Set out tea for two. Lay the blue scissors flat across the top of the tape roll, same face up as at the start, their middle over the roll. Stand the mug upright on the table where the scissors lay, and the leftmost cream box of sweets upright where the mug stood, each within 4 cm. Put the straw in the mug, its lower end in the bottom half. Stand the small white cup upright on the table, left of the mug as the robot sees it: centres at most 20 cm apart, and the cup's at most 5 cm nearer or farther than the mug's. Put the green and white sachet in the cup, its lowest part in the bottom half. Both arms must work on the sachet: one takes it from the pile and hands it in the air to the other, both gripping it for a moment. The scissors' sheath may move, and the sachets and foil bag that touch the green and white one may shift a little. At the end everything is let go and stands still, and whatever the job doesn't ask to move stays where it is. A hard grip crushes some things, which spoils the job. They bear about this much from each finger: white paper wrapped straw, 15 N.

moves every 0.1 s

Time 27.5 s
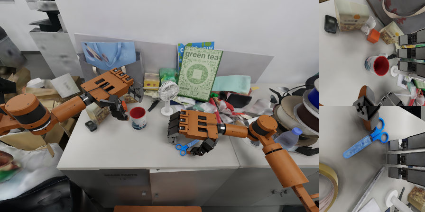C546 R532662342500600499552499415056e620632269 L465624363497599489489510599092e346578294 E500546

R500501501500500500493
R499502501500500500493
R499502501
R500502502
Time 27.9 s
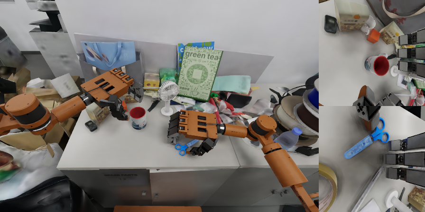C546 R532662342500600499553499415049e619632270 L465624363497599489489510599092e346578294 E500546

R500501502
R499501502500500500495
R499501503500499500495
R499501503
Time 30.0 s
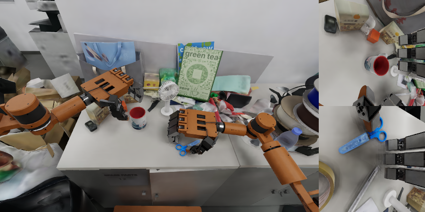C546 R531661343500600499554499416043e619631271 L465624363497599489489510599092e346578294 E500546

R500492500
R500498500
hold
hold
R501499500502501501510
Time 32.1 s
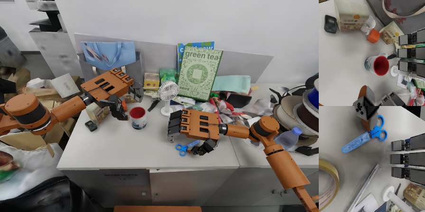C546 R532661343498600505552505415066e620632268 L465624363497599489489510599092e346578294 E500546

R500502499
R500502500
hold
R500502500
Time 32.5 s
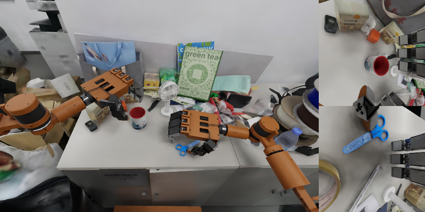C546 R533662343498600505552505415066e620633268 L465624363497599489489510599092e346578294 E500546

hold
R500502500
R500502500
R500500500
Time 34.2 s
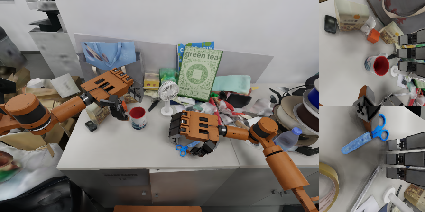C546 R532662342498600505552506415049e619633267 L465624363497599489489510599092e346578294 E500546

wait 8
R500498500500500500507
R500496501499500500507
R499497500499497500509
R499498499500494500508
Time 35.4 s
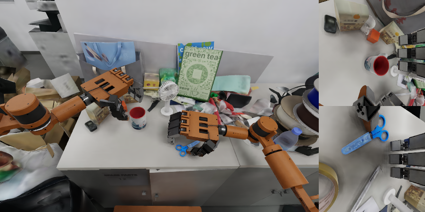C546 R532662342497600504554504416063e619632269 L465624363497599489489510599092e346578294 E500546

R498498498500494500500
R498499499500494500500
R498499499501494500500
R498499499500496500500
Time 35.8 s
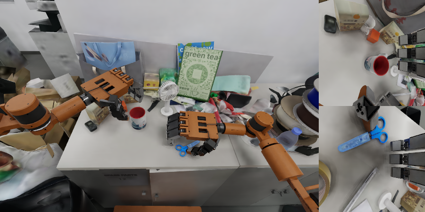C546 R531662342497600504561505421063e617630274 L465624363497599489489510599092e346578294 E500546

R498500499500496500500
R498500498500495500500
R498499498500495500500
hold
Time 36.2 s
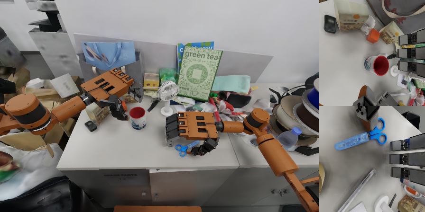C546 R530662341497600503566504425063e616628278 L465624363497599489489510599092e346578294 E500546

R498500500
R498500501
hold
hold
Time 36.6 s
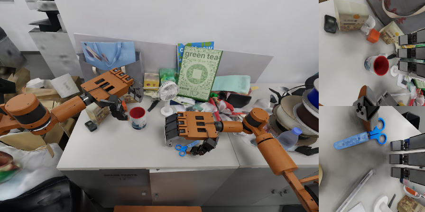C546 R530662341497600503566505425063e615628279 L465624363497599489489510599092e346578294 E500546

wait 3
R501501500
hold
R501501500500501500493
R501502500500501500493
R501501500
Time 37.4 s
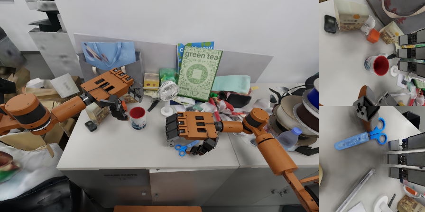C546 R530662341497600504566505425056e615628278 L465624363497599489489510599092e346578294 E500546

R501501499500500500495
R501501499500500500492
hold
R501500499
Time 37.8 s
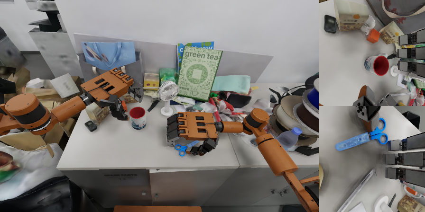C546 R530662341497600504566505425048e616628278 L465624363497599489489510599092e346578294 E500546

hold
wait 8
R501499500
R501497500
R500496500
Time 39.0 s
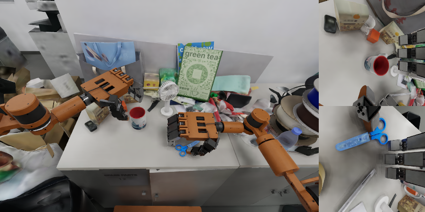C546 R531662341497600504566505425048e616628278 L465624363497599489489510599092e346578294 E500546

R500495500
R500492500
R500490501
R500487501
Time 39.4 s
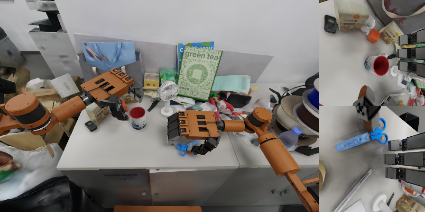C546 R531659341497600504566505425048e617628278 L465624363497599489489510599092e346578294 E500546

R500483500
R500479500
R500477501
R500486501
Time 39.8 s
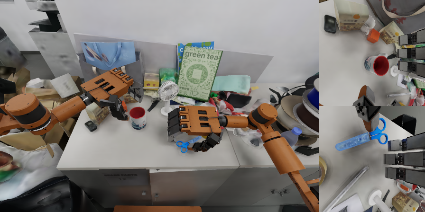C546 R531652340497600503566504425048e619628278 L465624363497599489489510599092e346578294 E500546

R500496501
hold
hold
R498499501501501500500e498501498
R492496504501504501500e491506492
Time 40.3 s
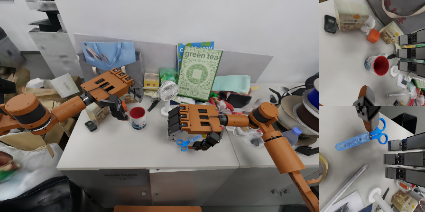C546 R530650341497600505564505424048e618629277 L465624363497599489489510599092e346578294 E500546

R488492510502509501500e483511485
R489491517503515502500e477515476
R497490525503521502500e472517470
R511490531501525502500e468516465
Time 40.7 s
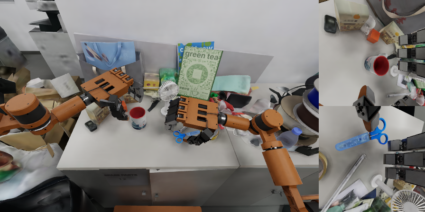C546 R528646350496599509543510410048e608634267 L465624363497599489489510599092e346578294 E500546

R528493535500529502500e467513463
R545499534499532501500e469510461
R559507528497532500500e472507462
R564512519496530499500e476504467
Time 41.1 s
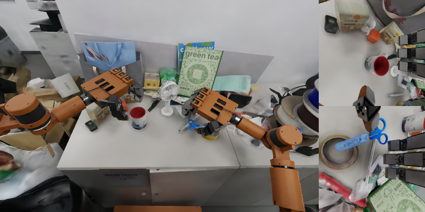C546 R545645363499600509504509400048e596638253 L465624363497599489489510599092e346578294 E500546

R555513510496523499500e482502475
R535510504497514499500e489500486
R514504500499505499500e496500494
hold
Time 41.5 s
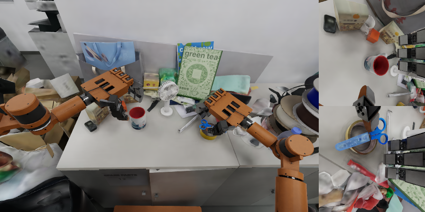C546 R562649365502600505480505402048e591639246 L465624363497599489489510599092e346578294 E500546

hold
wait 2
R499505502
R497511504
R498512502
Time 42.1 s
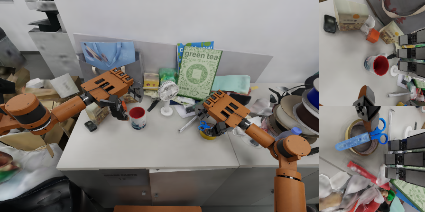C546 R561653366502600505481505402048e591639246 L465624363497599489489510599092e346578294 E500546

R499510501
R499507501
R499504500
R500502500500500501506
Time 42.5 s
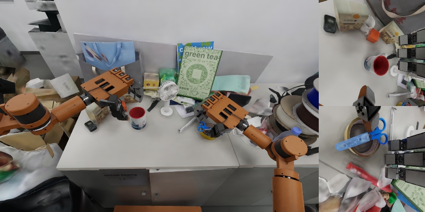C546 R560655366502600505481505402048e591639246 L465624363497599489489510599092e346578294 E500546

R500500500500500501506
hold
hold
hold
R500500500500500500509
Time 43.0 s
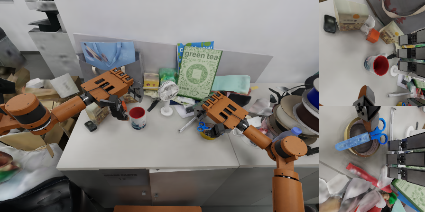C546 R560655366501600505481505402057e591639246 L465624363497599489489510599092e346578294 E500546

R500499500500500500509
R501498500500500500506
R500497500
R500494500
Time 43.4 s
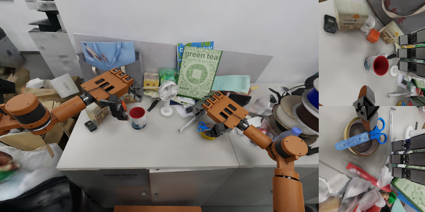C546 R560654366501600505481505402067e591639246 L465624363497599489489510599092e346578294 E500546

R500490500
R500484500
R500478500
R500473500
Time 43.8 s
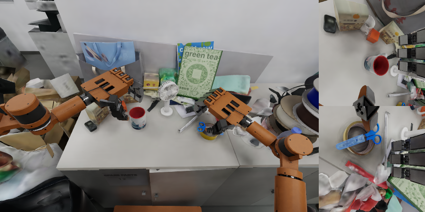C546 R561647366500600504481504402067e591639247 L465624363497599489489510599092e346578294 E500546

R501471501
R501482501
R500495501
hold
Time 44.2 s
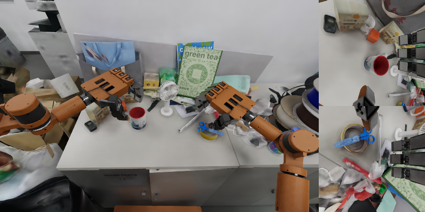C546 R561640366501600505480505402067e591638250 L465624363497599489489510599092e346578294 E500546

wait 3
R498501501499500501500e500499502
R491503506496499506500e500498509
R482506512492497513500e501496518
R475505516489495518500e501494526
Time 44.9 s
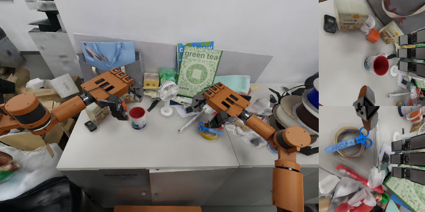C546 R555643369488599496484494401067e591637254 L465624363497599489489510599092e346578294 E500546

R473503517488495520500e502493529
R472499519487495521500e502491530
R475496518487496521500e502490529
R479495515488496519500e501490525
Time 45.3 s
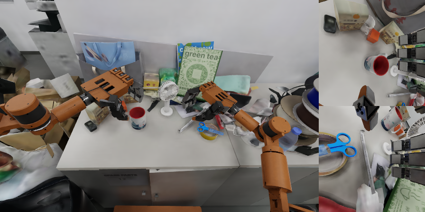C546 R544643376459588476496472404067e592634265 L465624363497599489489510599092e346578294 E500546

R484494511491497514500e501491520
R491495507494498508500e501495512
R497497504498499504500e500497505
R500499501
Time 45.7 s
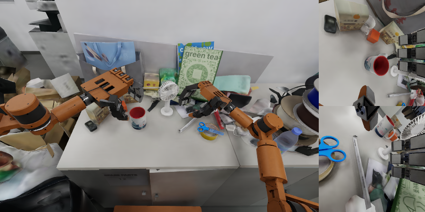C546 R540641379451581468503465406067e592632271 L465624363497599489489510599092e346578294 E500546

hold
hold
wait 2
R499503501
R499506502
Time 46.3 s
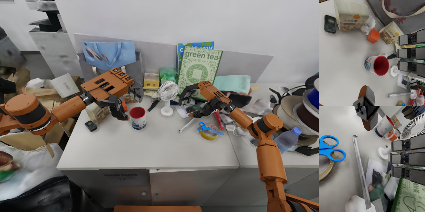C546 R540642379450581469503465406067e592632271 L465624363497599489489510599092e346578294 E500546

R500506502
R500504502
R499504502
R499502501
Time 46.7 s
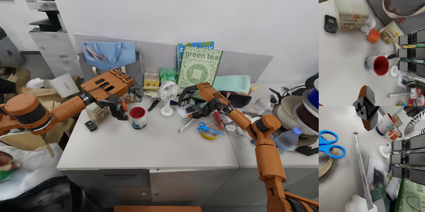C546 R540644380450581468503465406067e592631272 L465624363497599489489510599092e346578294 E500546

R500502500
R500503501
R500504501
R500503501
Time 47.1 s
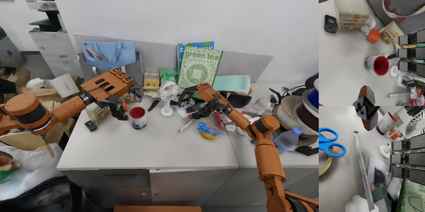C546 R540646380450581468503465406067e592631272 L465624363497599489489510599092e346578294 E500546

R500502500
R499502500
R499502501
R500502501
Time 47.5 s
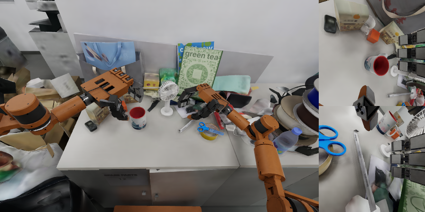C546 R540647380450581468503465406067e592631272 L465624363497599489489510599092e346578294 E500546

R500501501
R500502500
hold
R500501500
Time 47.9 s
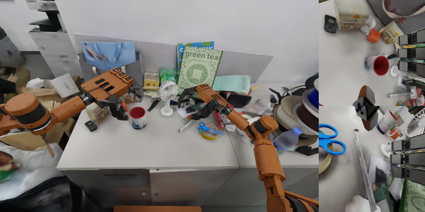C546 R540648381450581468503465406067e592631273 L465624363497599489489510599092e346578294 E500546

R500502500
R500502500
R500502500
R500502500
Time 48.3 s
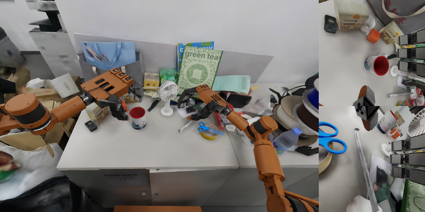C546 R540649380450581468503465406067e592631273 L465624363497599489489510599092e346578294 E500546

hold
hold
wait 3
R500501500
hold
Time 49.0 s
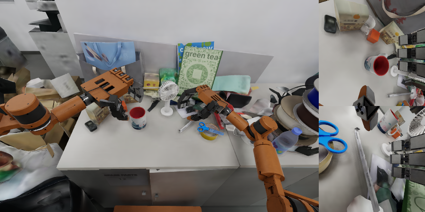C546 R540649380450581468503465406067e592631273 L465624363497599489489510599092e346578294 E500546

R500502500
R500502500
R500502500
R500503500
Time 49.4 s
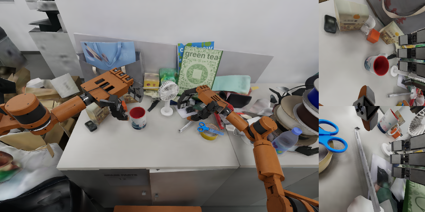C546 R540650381450581469503465406067e592631273 L465624363497599489489510599092e346578294 E500546

R500503500
R500500500
R500500500
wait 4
R499501499
R498502499
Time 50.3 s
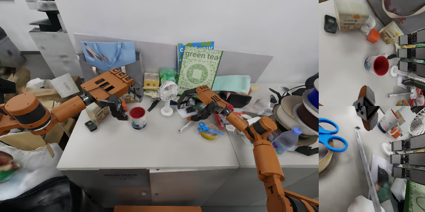C546 R540650381450581469503465406067e592631273 L465624363497599489489510599092e346578294 E500546

R497501499
R497500498
R497500498
R497501498
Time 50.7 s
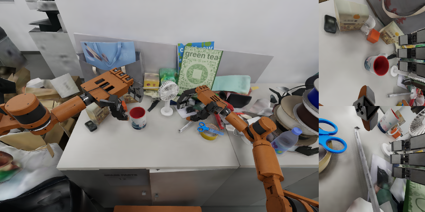C546 R539650380450581469503466406067e592631273 L465624363497599489489510599092e346578294 E500546

R497501498
R498501498
R498500498
R498500499
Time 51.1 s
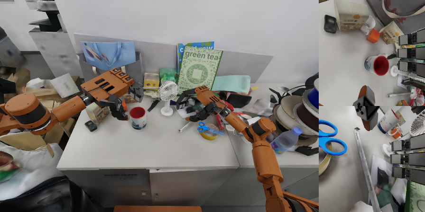C546 R538650380450581469503466406067e591631272 L465624363497599489489510599092e346578294 E500546

R498500499
R498500499
R498501498
R498500498
